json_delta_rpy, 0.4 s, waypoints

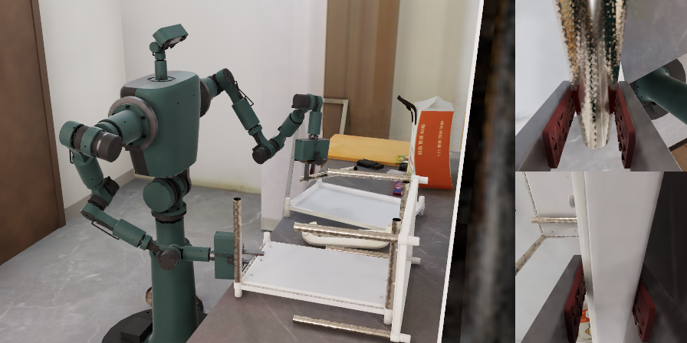R 387 -125 38, 98 22 0, 0 0 -100, 21. L 421 317 159, -3 -19 -98, -44 -88 18, 21. Camera 942 -1676 929, -32 88 -34, 94 34 0

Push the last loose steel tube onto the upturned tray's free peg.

{"right": {"grip": 0.00}, "left": {"position": {"x": -35.4, "y": -147.5, "z": 26.5}, "rotation": {"roll": -12.5, "pitch": -15.6, "yaw": -9.0}, "grip": 0.00}}
